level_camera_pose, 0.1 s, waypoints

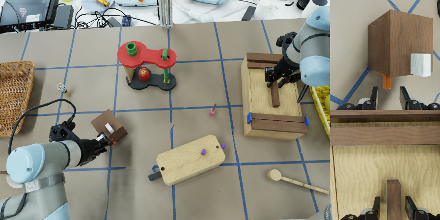R 388 713 423, 0 100 -1, 99 -1 -10, 39. L -236 719 193, 27 89 36, 69 -44 57, 34. Camera 817, -4 91 41, 100 4 0
R597678356500600499599499490039 L441680298527589536569456557034

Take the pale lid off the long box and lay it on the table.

R597678353500600500600500490039
